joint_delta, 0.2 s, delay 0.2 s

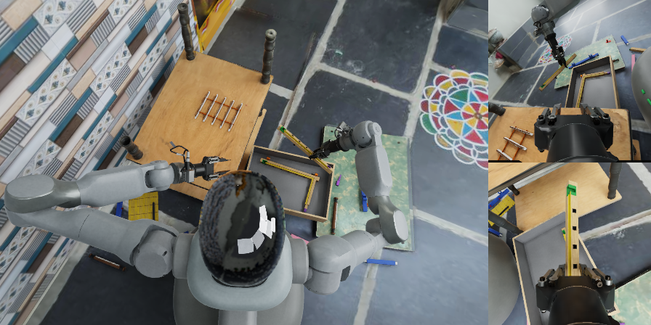R joints -21 41 -2 72 -4 -40 -87, 505 -285 302, 2 50 -86, 83 -49 -27, 30. L joints 108 16 -45 -132 -30 0 5, 364 83 441, 41 -72 -56, -84 -6 -53, 41. Camera -41 0 1533, 36 2 -93, 9 -100 2

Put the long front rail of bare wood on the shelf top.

R561474396530602487514470 L532627417521463523492499
